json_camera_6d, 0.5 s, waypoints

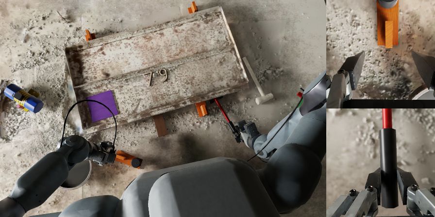R 372 119 1302, -14 -11 98, 88 -46 8, 22. L -243 215 1179, 24 23 94, -35 93 -14, 65. Camera 1331, 0 -16 -99
{"right": {"position": [0.372, 0.119, 1.302], "rotation": [-0.444, -0.881, -0.164, 0.884, -0.460, 0.078], "gripper": 0.022}, "left": {"position": [-0.243, 0.215, 1.179], "rotation": [0.907, 0.292, -0.304, -0.346, 0.927, -0.142], "gripper": 0.065}}

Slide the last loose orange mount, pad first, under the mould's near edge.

{"right": {"position": [0.375, 0.127, 1.303], "rotation": [-0.451, -0.880, -0.150, 0.882, -0.465, 0.080], "gripper": 0.000}, "left": {"position": [-0.234, 0.230, 1.214], "rotation": [0.908, 0.285, -0.307, -0.342, 0.927, -0.150], "gripper": 0.050}}
